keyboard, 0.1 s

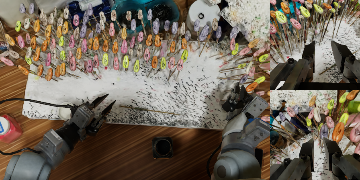R 291 980 263, 23 55 80, 85 29 -44, 16. L -71 997 230, 61 39 69, 75 -2 -66, 26. Camera 1210, 0 97 25, 100 0 0

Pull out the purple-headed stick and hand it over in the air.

R> a1 f4 w1 e2 j1 x1 L> d11 f1 w3 i1 e1 x1
